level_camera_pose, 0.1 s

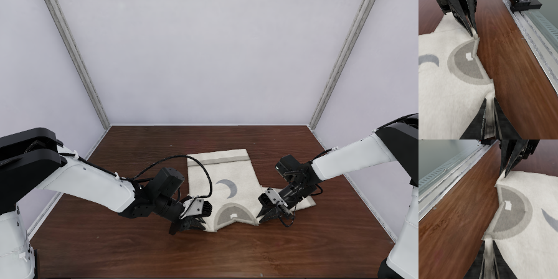R 168 559 279, -73 61 -30, -37 1 93, 11. L -22 555 254, 76 64 -11, -15 0 -99, 11. Camera 575, 0 63 77, 100 0 0
R542640320427561470463501593011 L495639313576564489485500401011

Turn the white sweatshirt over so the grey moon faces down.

R543641320428563470463501593000 L494639313575565488485499401000
